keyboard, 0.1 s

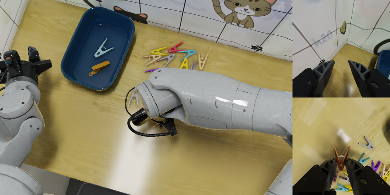R 41 980 192, 0 100 0, -45 0 89, 21. L -332 916 351, -25 56 79, 95 0 30, 37. Camera 1035, 0 97 24, 100 0 0

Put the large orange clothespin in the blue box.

R> a6 r6 w4 x21
